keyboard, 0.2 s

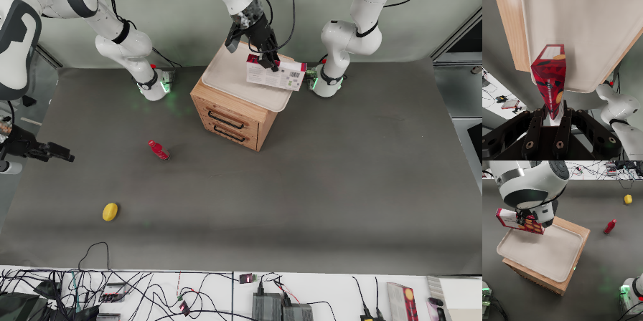R 102 571 565, 50 86 -13, 25 0 97, 36. Camera 1046, -3 94 34, 100 4 0

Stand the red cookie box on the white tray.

> a44 f5 w41 e7 j1
